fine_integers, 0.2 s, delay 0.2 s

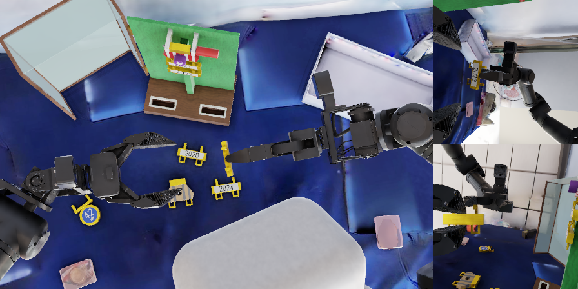R 292 -19 214, -1 99 -16, 16 -16 -98, 17. L 290 82 227, 0 -100 -8, -100 0 0, 82. Camera 151 33 1132, 18 -3 -98, -15 -99 0
29219,-1923,21398,-17290,-1441,-1037,1743,29019,8209,22713,12666,-12759,11665,8228

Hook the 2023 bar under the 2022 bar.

29145,-963,22137,-16604,30,-23,368,29017,8234,22705,12665,-12768,11670,8238
